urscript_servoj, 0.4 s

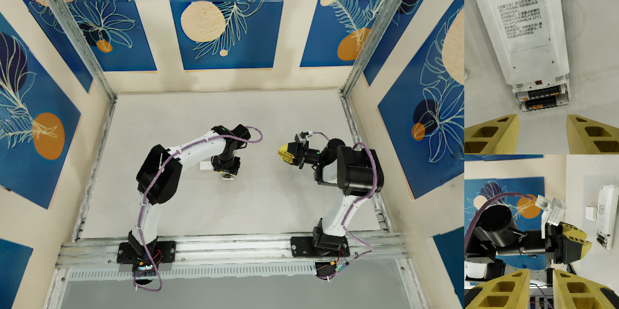R joints -8 106 29 79 -86 93, 318 -187 145, 24 97 0, -2 0 -100, 16. L joints -45 120 95 -63 0 -30, 287 16 50, 2 -2 -100, -27 -96 2, 34. Camera -176 3 956, 51 -1 -86, -3 -100 -1
servoj([-0.1465, 1.8537, 0.5069, 1.3811, -1.4966, 1.6243]) # right
rq_move(210) # right
servoj([-0.7920, 2.0967, 1.6548, -1.0940, -0.0007, -0.5175]) # left
rq_move(162) # left

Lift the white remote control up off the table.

servoj([-0.7960, 2.1014, 1.6663, -1.1065, -0.0122, -0.5298]) # left
rq_move(164) # left
